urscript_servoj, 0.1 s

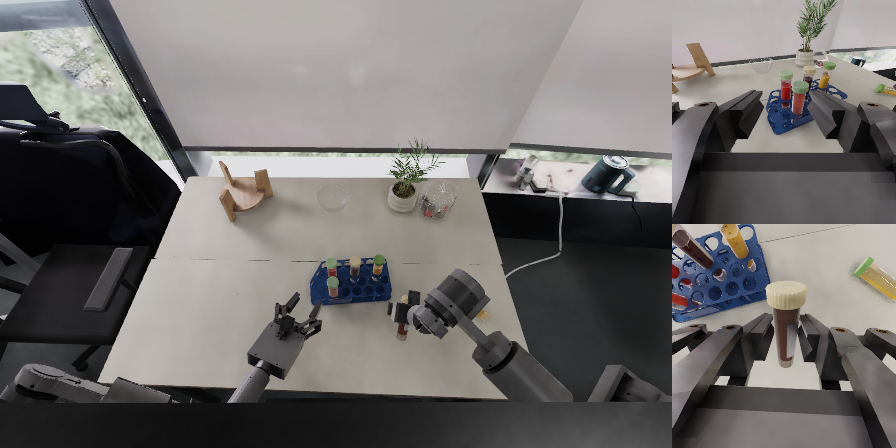R joints 107 -101 -114 -90 -17 90 55, 433 -168 124, 41 -8 -91, -21 -98 -1, 27. L joints 75 86 3 -70 62 74 -118, 451 93 151, 86 -36 -36, -38 -92 0, 52. Torso joints 147. Base. Camera 108 0 945, 60 2 -80, 0 -100 -2
servoj([1.8600, -1.7569, -1.9887, -1.5784, -0.2902, 1.5632, 0.9539]) # right
rq_move(163) # right
servoj([1.3134, 1.5081, 0.0530, -1.2256, 1.0748, 1.2871, -2.0639]) # left
rq_move(77) # left
set_torso([0.147])
set_base([0.000, 0.000, 0.0000])

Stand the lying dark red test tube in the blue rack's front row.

servoj([1.8514, -1.7290, -2.1062, -1.6155, -0.3223, 1.5206, 0.9665]) # right
rq_move(210) # right
rq_move(75) # left
set_base([0.000, 0.000, 0.0006])
